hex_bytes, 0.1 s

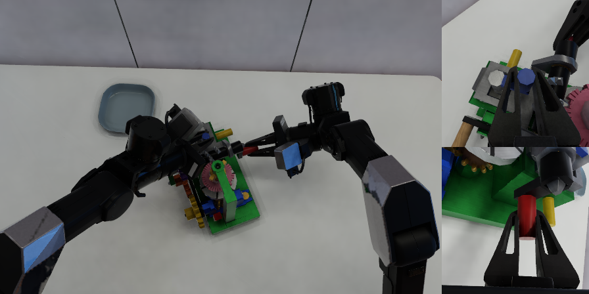R 64 793 318, -91 40 -3, -29 -60 75, 16. L -30 737 318, 64 50 58, 67 0 -74, 15. Camera 894, 0 93 38, 100 0 0

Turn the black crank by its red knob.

82B7E47E8800800800FEF800800800800800800E4C
